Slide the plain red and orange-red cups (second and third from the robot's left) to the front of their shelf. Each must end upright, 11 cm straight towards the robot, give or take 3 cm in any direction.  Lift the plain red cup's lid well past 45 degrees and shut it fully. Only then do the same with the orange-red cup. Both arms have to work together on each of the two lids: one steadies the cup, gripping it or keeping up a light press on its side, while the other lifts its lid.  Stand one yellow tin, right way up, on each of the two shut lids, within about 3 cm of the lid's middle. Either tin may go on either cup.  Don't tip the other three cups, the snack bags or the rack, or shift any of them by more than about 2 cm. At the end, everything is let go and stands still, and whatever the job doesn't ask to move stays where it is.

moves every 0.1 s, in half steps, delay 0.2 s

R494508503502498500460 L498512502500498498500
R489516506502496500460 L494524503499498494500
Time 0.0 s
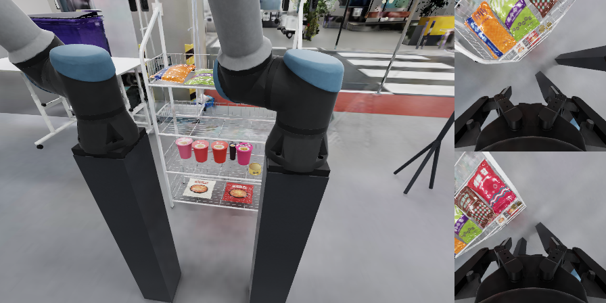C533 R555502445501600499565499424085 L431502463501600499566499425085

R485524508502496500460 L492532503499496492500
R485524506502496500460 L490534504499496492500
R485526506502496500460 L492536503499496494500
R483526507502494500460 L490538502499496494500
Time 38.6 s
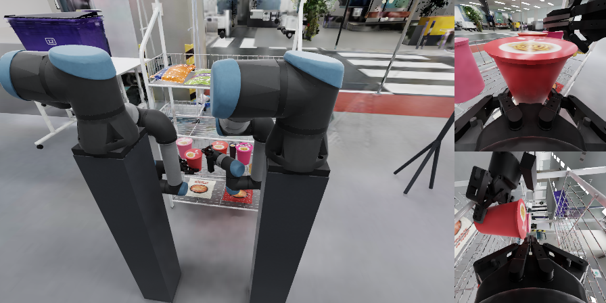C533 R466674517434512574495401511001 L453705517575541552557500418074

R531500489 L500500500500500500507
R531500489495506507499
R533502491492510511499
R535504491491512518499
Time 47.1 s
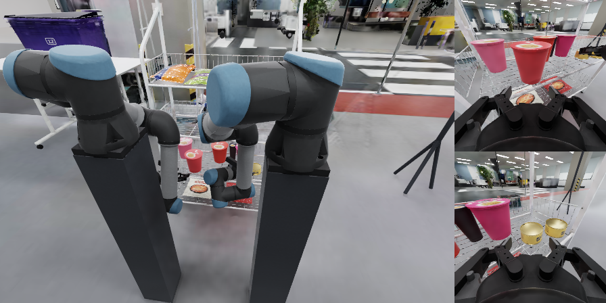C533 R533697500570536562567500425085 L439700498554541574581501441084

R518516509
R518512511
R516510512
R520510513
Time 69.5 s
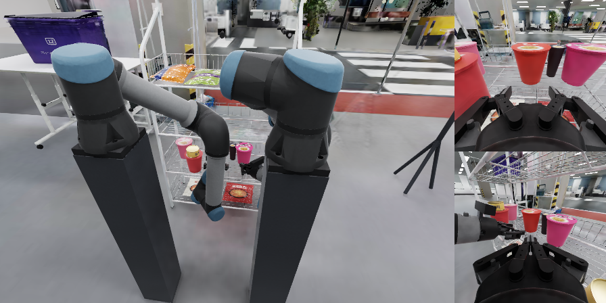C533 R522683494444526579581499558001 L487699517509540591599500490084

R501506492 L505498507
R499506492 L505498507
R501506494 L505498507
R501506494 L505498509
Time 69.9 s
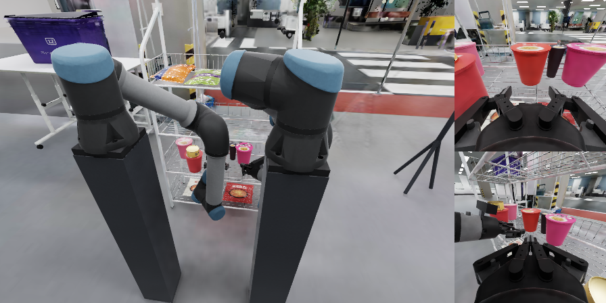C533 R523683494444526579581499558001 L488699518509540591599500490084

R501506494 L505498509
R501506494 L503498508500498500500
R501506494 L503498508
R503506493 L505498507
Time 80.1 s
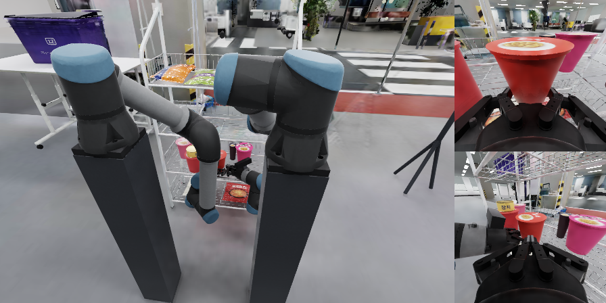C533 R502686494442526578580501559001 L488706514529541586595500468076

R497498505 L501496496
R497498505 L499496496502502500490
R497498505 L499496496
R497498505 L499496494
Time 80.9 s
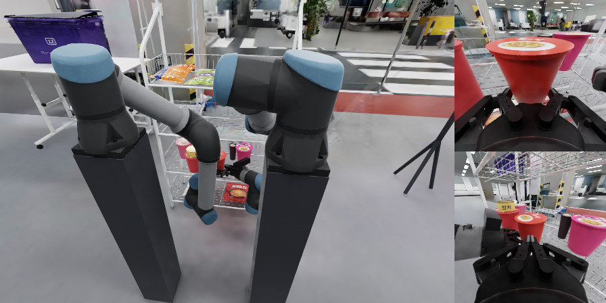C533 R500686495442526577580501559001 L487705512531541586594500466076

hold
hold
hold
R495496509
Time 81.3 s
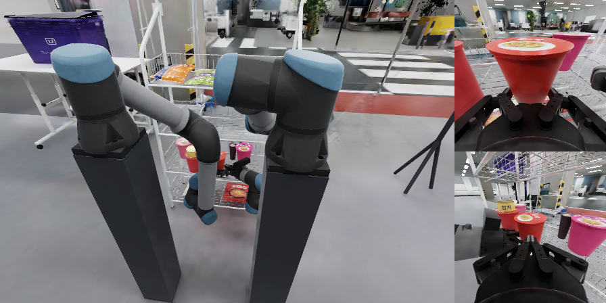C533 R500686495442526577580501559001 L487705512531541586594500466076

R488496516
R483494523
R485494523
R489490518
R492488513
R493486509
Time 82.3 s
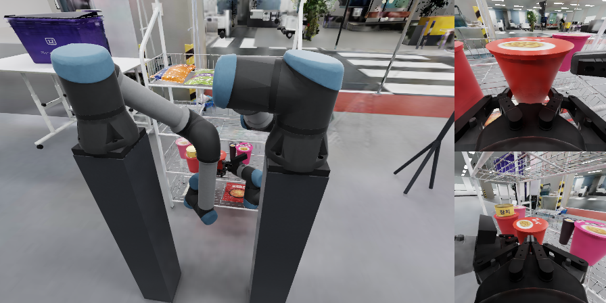C533 R497683500442526578580500559001 L488705512531541586594500466076

R498474502495500495499
R498470502493500493499
R497470505491500493499
R495470505498498498499
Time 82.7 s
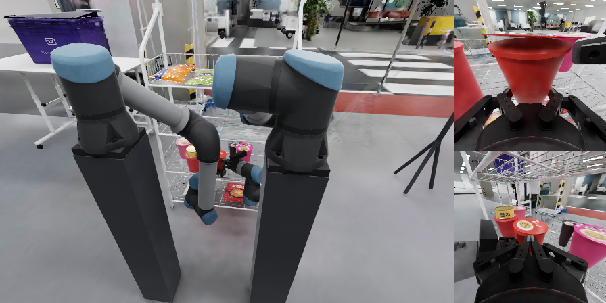C533 R496679500443529577581500559001 L488705512531540586594500466076

R495470507505498503499
R492474511520498509499
R490478516528500512499
R490486516536496500499
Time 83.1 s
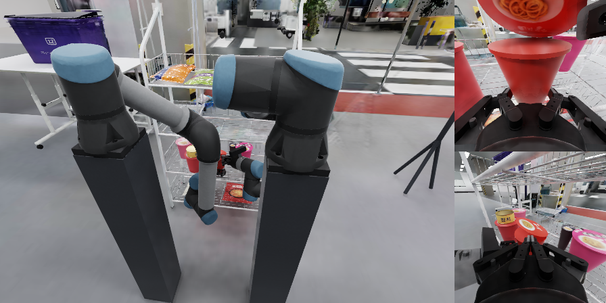C533 R496674502443529577580500560001 L488705512531540586594500466076

R492490511535494489499
R495494507535494478499
R497494507533496477499
R499496504533496475499
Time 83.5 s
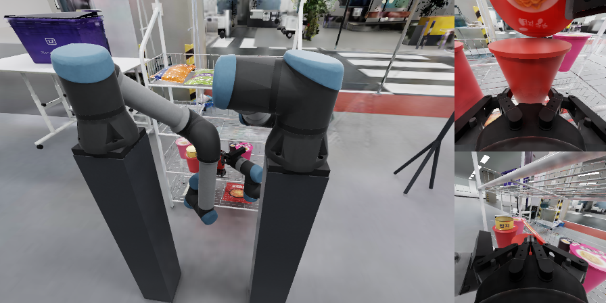C533 R495671505441513580578486560001 L488705512531540586594500466076

R501496504530496471499
R503496504530496471499
R507498503528498469499
R507496505528498469499
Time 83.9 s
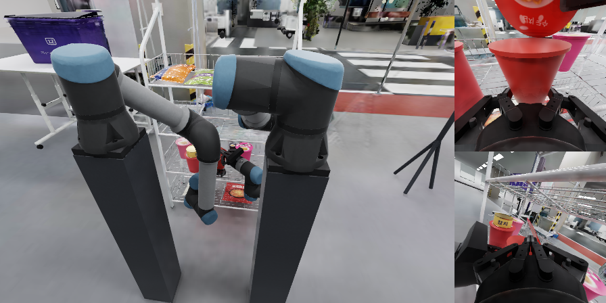C533 R495669507441506580572461557001 L488705512531540586594500466076

R509496505528498469499
R509492507528498469499
R509490507528500469499
R509488507527500467499
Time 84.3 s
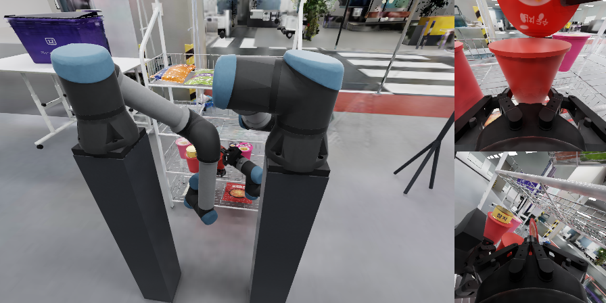C533 R496668508440503580562439549001 L488705512531540586594500466076

R512484510527500467499
R509488509517500479499
R505494505507500491499
hold
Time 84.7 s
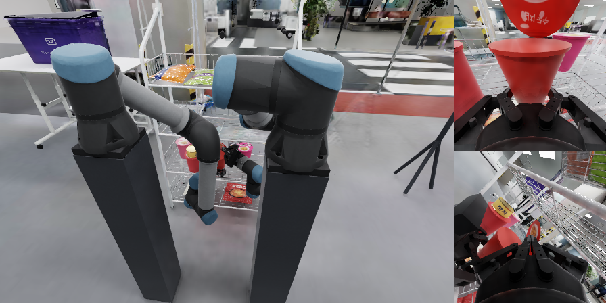C533 R497666509440502580548421538001 L488705512531540586594500466076

hold
R504498501
R504498501
hold
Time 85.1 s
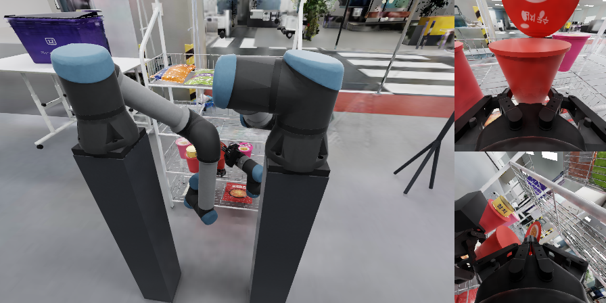C533 R497665509440502580546419537001 L488705512531540586594500466076

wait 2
R509504495505500495499
R518508487509500491499
R523512480512500486499
R523514476510500486499
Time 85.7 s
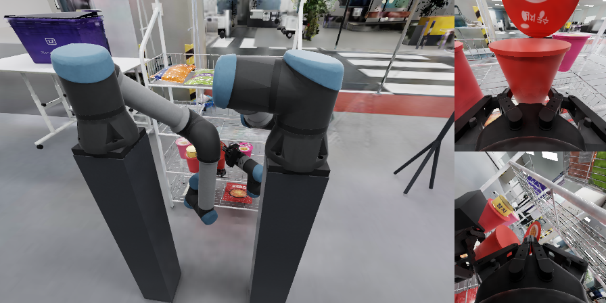C533 R498665509440502580545418535001 L488705512531540586594500466076

R517512477506500489499
R519504489508500487499
R520498499512500484499
R526490508515500479499
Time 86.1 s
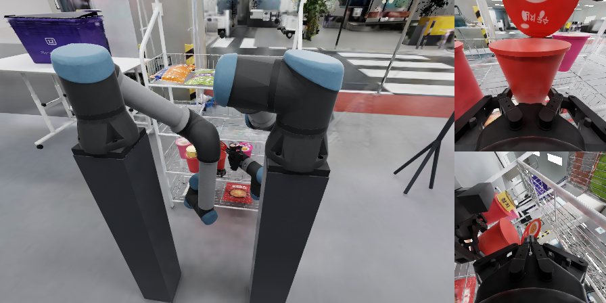C533 R502666507440501580538412530001 L488705512531540586594500466076

R521492507512500484499
R518490511511500482499
R517490518513498480499
R519488521517498477499
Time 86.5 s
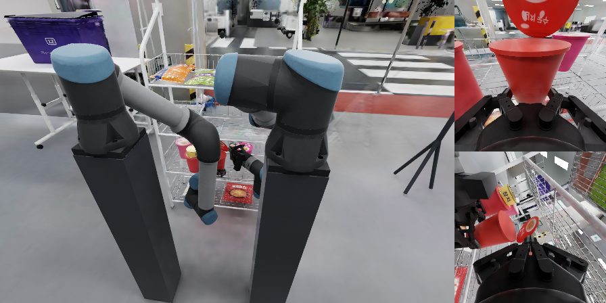C533 R506665508441501580528407522001 L488705512531540586594500466076

R514492514512498486499
R500496516510500486499
R489498522510500486499
R484498529513500482499
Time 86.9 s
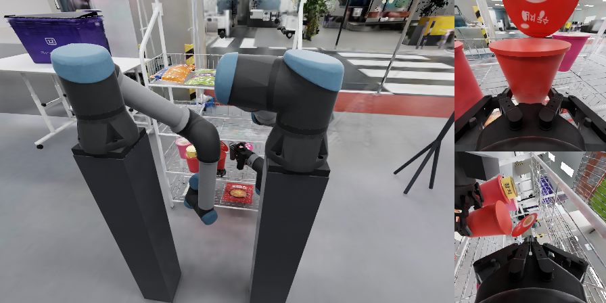C533 R509663511440501580517403515001 L488705512531540586594500466076

R487498522510500486499
R483502519508500489499
R477504520507498491499
R471506523508498489499
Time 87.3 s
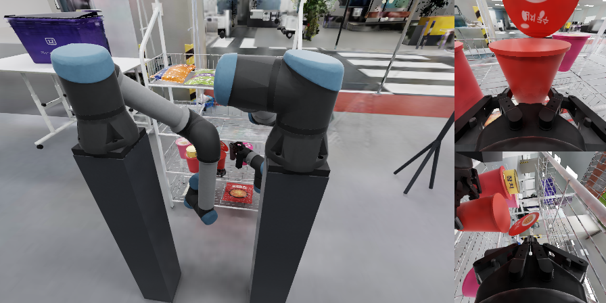C533 R507663515441502580508401508001 L488705512531540586594500466076

R476506514505498491499
R481512495
R482516476
R484516476
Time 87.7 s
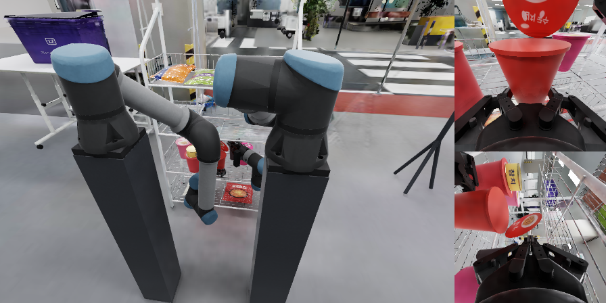C533 R504662519440502580502400503001 L488705512531540586594500466076

R484518474496500499499
R484522472493500497499
R484522474493500497499
R484522478493500497499
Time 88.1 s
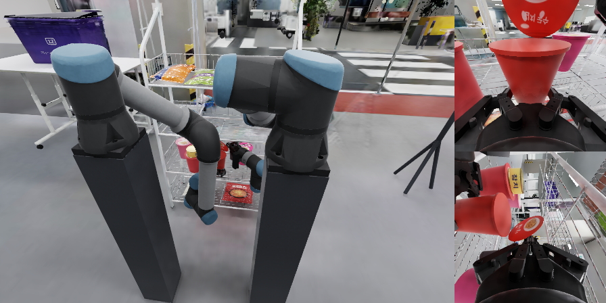C533 R502664516441503580501400504001 L488705512531540586594500466076

R484526478493498497499
R484526478493498497499
R485526482493498497499
R485528484493500497499
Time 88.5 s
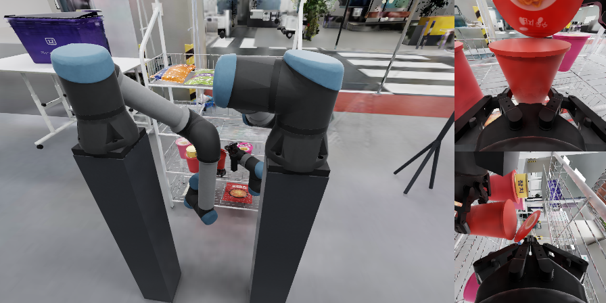C533 R501667514441506580498400507001 L488705512531540586594500466076

R483530484493500497499
R488524486
R488522488
R490524487496498501499
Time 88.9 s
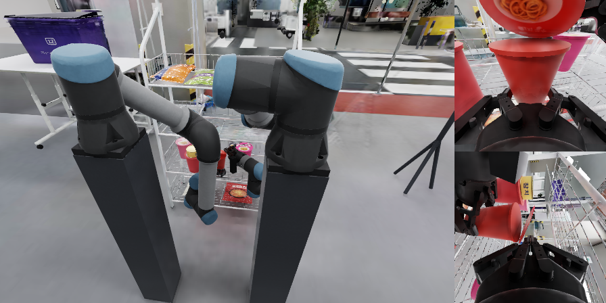C533 R500670512441510580496400509001 L488705512531540586594500466076

R490526487
R492526489
R492522489496500499499
R492522489
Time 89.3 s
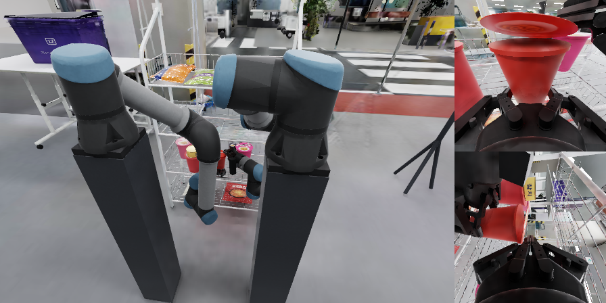C533 R499673512441510580496401510001 L488705512531540586594500466076

R492520489
R493516493
R493512493
R493512491
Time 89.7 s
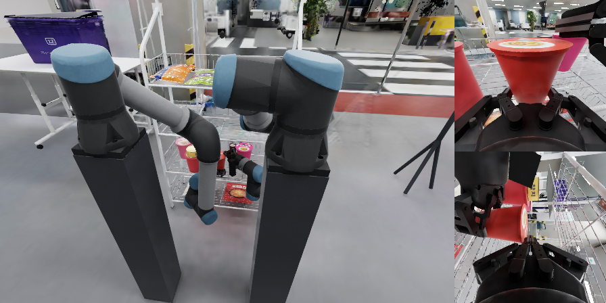C533 R499675512441512580495401511001 L488705512531541586594500466076

R498502484
R501492480
R503486477
R502492488
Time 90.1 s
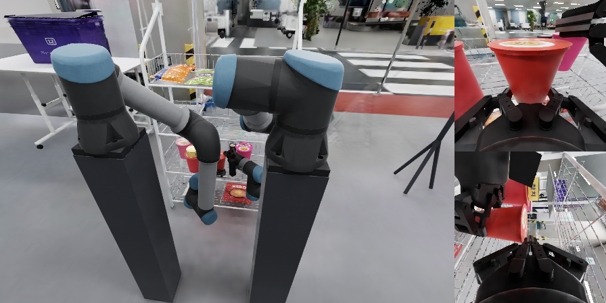C533 R499675511441512580495401511001 L487705512531541586594500466076

R501498494
hold
R497502496
hold
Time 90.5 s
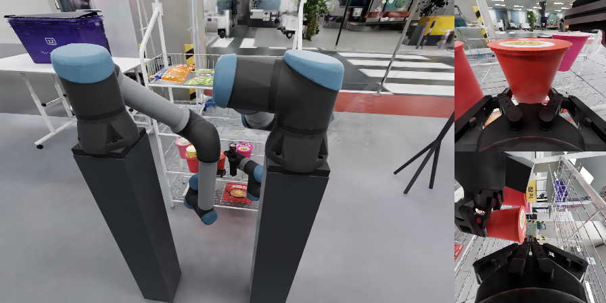C533 R500673509441512580495401512001 L487705512531541586594500466076

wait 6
R509502493 L500500502500502500514
R520502487 L500500502500502500509
R530502483 L500500502500500500509
R530502483 L500500500500500500506
R530504483495504509499
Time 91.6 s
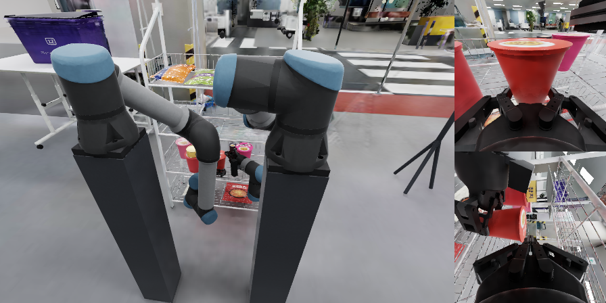C533 R501673508441512580495401512001 L488705513532541586594500465082

R529508481491510518499
R524510484489512522499
R522510486488514526499 L495496491
R522510488486518530499 L491490481
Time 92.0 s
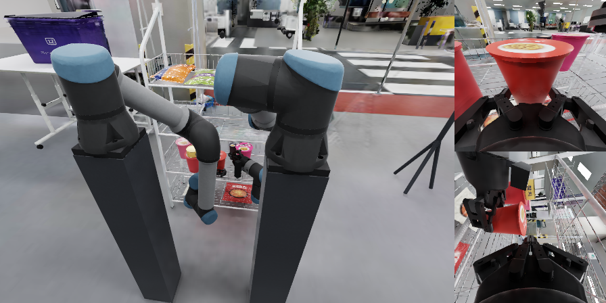C533 R506674505443511581502401515001 L488705512532541586594500465085

R526512486483522535499 L490488473
R526514488481522535499 L492486473
R526514488481520537540 L492488473
R524514488481520537540 L490486473
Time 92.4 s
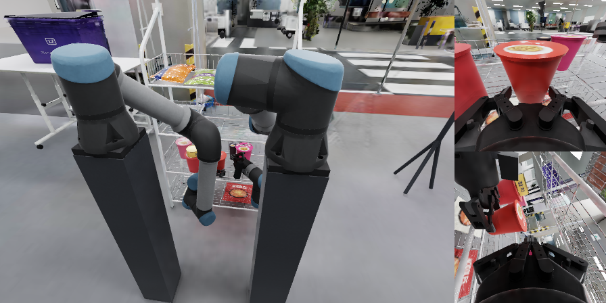C533 R510675503450508586523405522001 L486704509532541586594500465085

R524512486483522537540 L490490473500504500500
R524512488481522535540 L489490471500508500500
R522512486481522535540 L489494471500514500500
R520514487481520537540 L486496472500516500500
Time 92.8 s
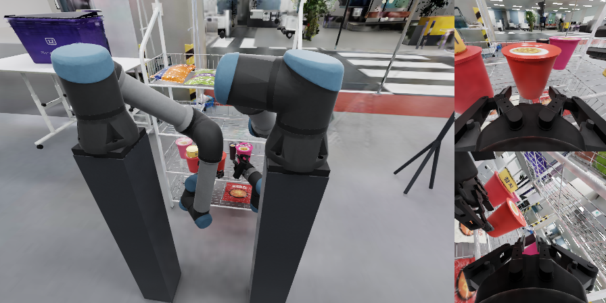C533 R514677501460508591547416528032 L484701505533541585593500464085

R520512487483520537534 L484498472500518500500
R520512487481520537521 L479500471498518500500
R520512487481520535509 L475502471498516502500
R520512487481522537500 L471502472498516502500
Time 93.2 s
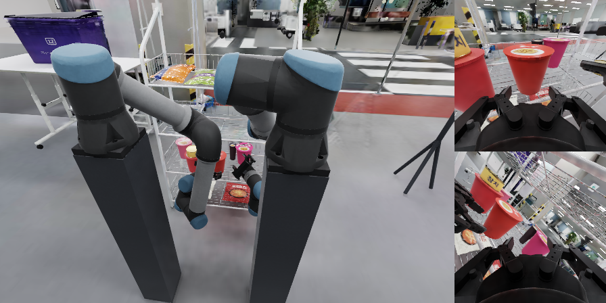C533 R518679499469510595568433529080 L483700500541540582589500455085

R521510489483522537500 L470502476500514502500
R520512487483522537500 L468504477500514500500
R522512488483522535500 L466504479500512500500
R525510490483522535500 L462504480498512502500
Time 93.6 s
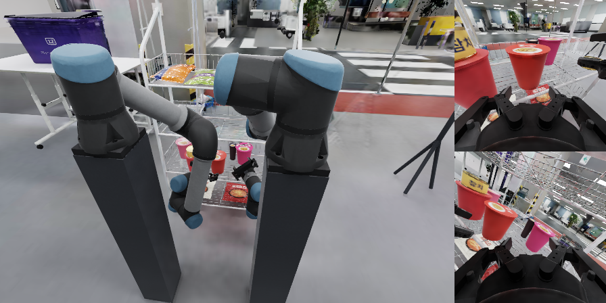C533 R522682496480515597585454525085 L479699497549540577584500446085

R525510492485526533500 L463504483498510502500
R525510492487528532500 L463504483498510502500
R527512494488532530500 L468504487500508500500
R529512493490534528500 L465504485500508500500
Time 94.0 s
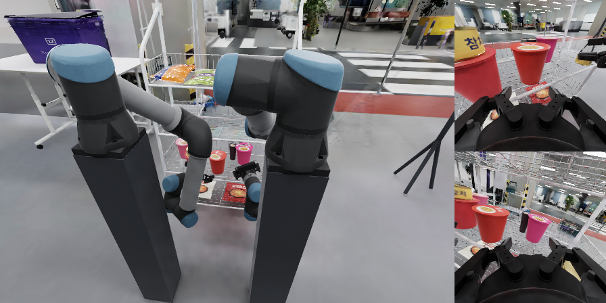C533 R526684494490522597596475515085 L474699494554541574580500441085

R532514497492538524500 L465504485500508500500
R530514497493540521500 L463502485500508502500
R530512499495542517500 L464502487498508502500
R530510499496542515500 L464504489498506502500
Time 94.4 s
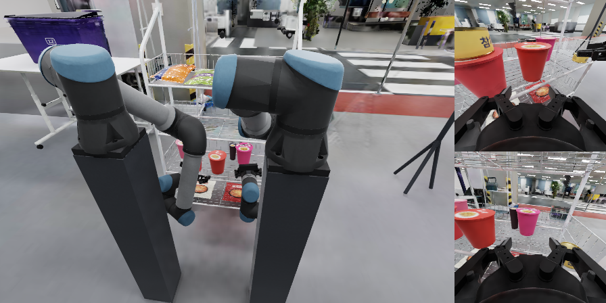C533 R531687492507528596600492495085 L469699493558540571577500437085

R531510501497542509500 L465502493498506500500
R529512504499544506500 L467502497
R527510504499544504500 L465502499
R525508504499542504500 L470502501500502500500
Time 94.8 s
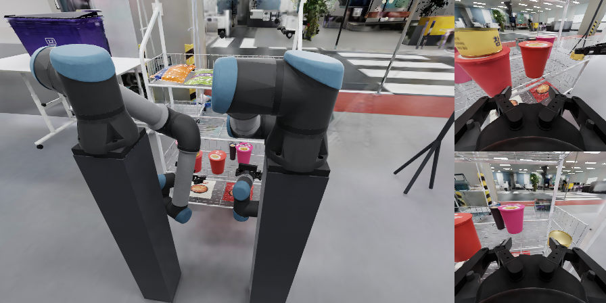C533 R537690491530532590595500469085 L463699491561541568575500434085

R517502505500528502500 L478500499
R513502506500526500500 L482500501
R513502506500526500500 L482500501500502500500
R515506504500530500500 L478500501
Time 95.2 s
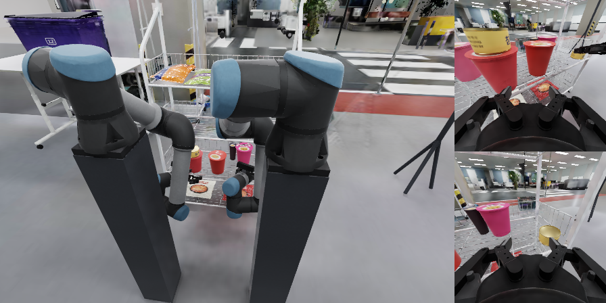C533 R541692490549534580585501448085 L458699492562540568574500433085

R515504506500528500500 L480500501
R513504506500524502500 L482500503
R513502504500522502500 L484500502498502502500
R511502504502520502500 L486500502
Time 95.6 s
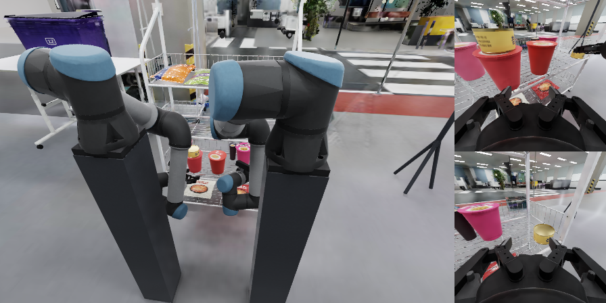C533 R544693490562535570575500434085 L455699492562540567573500432085

R507500505502514500500 L490500502
R505500505500514500500 L496500501
R507500505500514500500
R509500505500516500500
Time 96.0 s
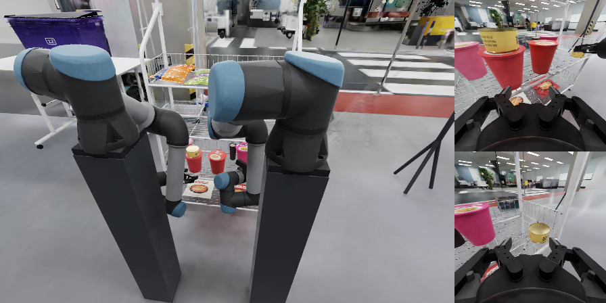C533 R545694490570535563567500426085 L453699492562541566573500431085

R509500505502514500500
R507500505500514500500
R505500507500512502500
R503498506500510502500
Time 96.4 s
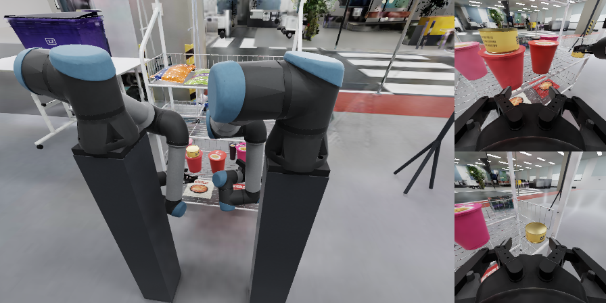C533 R547695490575535556560500420085 L453699492562541566573500432085

R503498506502508500500
R503498506502508500500
R505498505500508500500
R505500503500508500500
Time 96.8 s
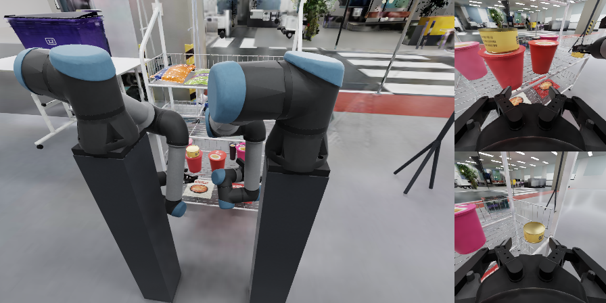C533 R548695490578535551555500416085 L453699492562541566573500431085

R505500503500510500500
R505500503502510500500
R504500501500510500500
R505500503500508500500
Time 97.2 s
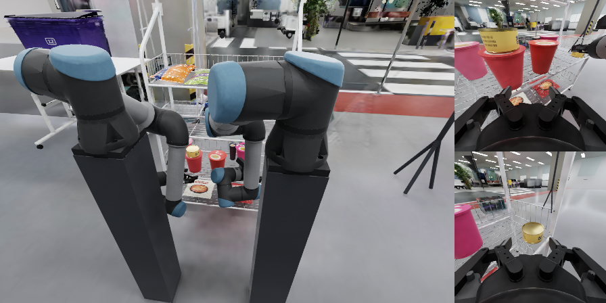C533 R549696490581536547550500413085 L453699492562541566573500431085

R505500503500508500500
R505500505500508500500
R503498506500508500500
R501496506
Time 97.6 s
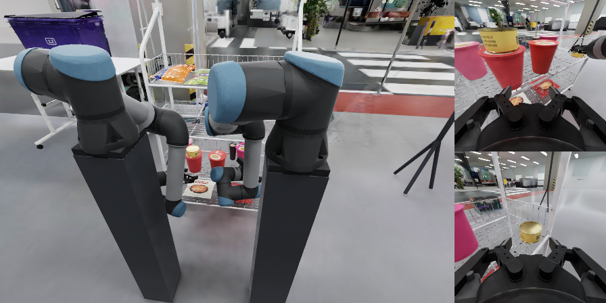C533 R550696490583536542546499411085 L453699492562541566573500431085

R499494506
R499494506
R499494506
R499496504
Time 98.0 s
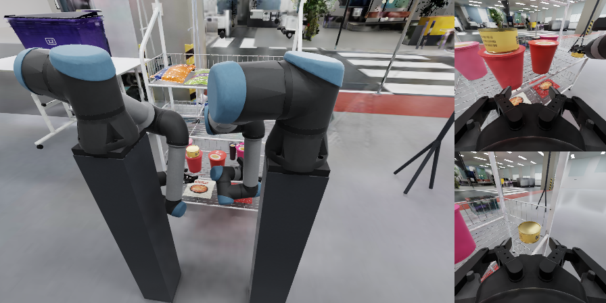C533 R550696490584536540543499410085 L453699492562541566573500431085

hold
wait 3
R511506504
R520512509
R526518512
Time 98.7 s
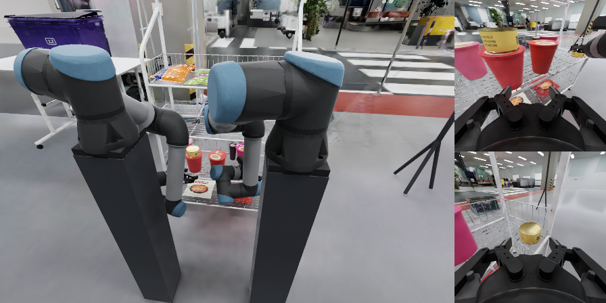C533 R550696490584536540543500410085 L453699492562541566573500431085

R526520508
R521518503
R520516501
R522516501
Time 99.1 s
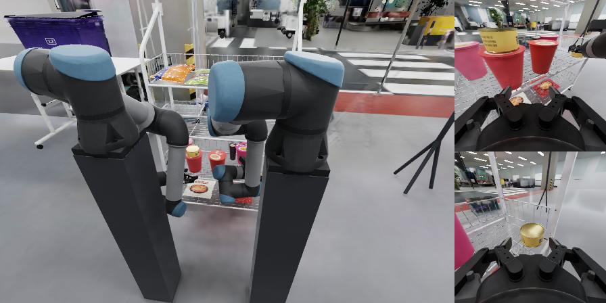C533 R554698493584536540543500410085 L453699492562541566573500431085

R525516502
R522516501
R520514499
R520514497
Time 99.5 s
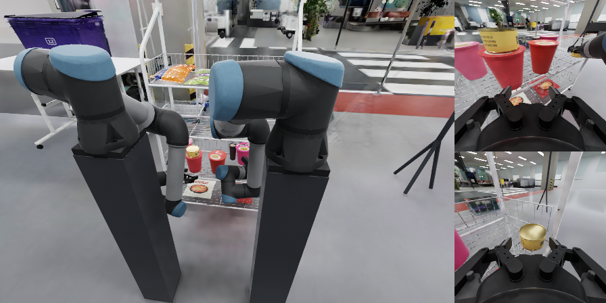C533 R557699495584536540543500410085 L453699492562541566573500431085

R516512498
R514512498
R514512496
R516512496
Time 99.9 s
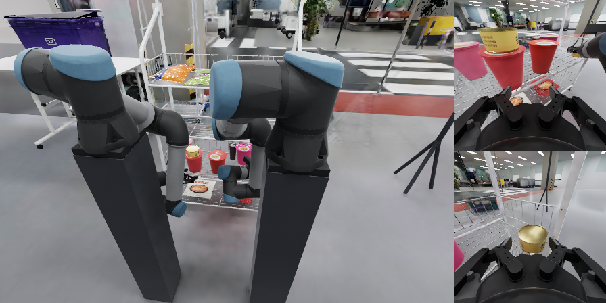C533 R559700496584536540543500410085 L453699492562541566573500431085

R513510494
R514510496
R511510494
R511510494
